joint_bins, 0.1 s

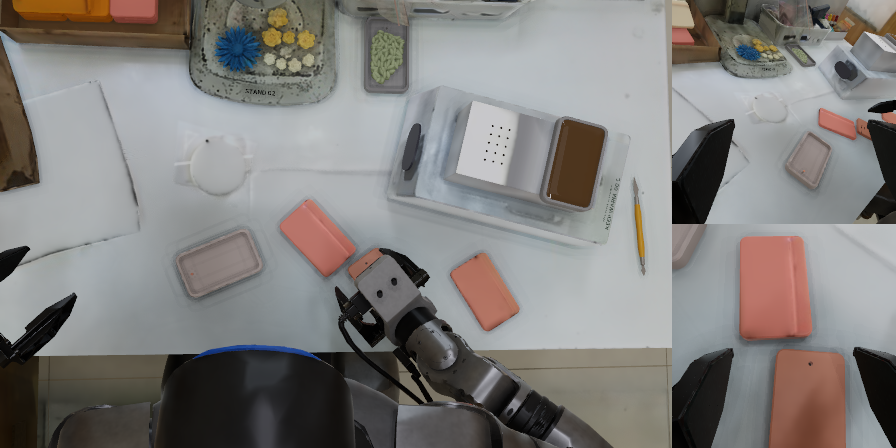R joints 18 -61 30 -48 34 26 -12, 139 -106 46, 54 45 -71, 65 -76 1, 68. L joints 34 35 65 -31 -54 47 -72, 138 228 187, 68 -69 -25, -58 -71 40, 75. Camera 150 -4 888, 6 -8 -99, 0 -100 8

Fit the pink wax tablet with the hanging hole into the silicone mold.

141 124 121 129 130 120 127 216 128 128 128 128 128 128 128 236
